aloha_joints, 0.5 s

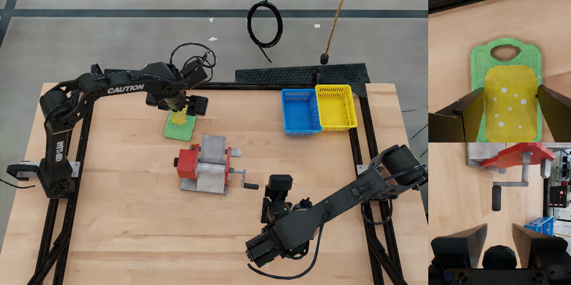R joints 28 111 77 -70 44 -146, -37 -130 111, 71 18 -68, 70 -8 71, 35. L joints 33 116 85 -48 -10 -43, 252 117 61, 25 -6 -97, -22 -98 1, 46. Camera -297 2 1028, 41 1 -91, 1 -100 -1
[0.584, 2.033, 1.491, -0.831, -0.182, -0.744, 0.57, 0.492, 1.935, 1.352, -1.227, 0.774, -2.552, 0.44]

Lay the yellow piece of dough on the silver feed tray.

[0.581, 1.998, 1.565, -0.938, -0.187, -0.750, 0.55, 0.492, 1.935, 1.352, -1.227, 0.774, -2.552, 0.45]
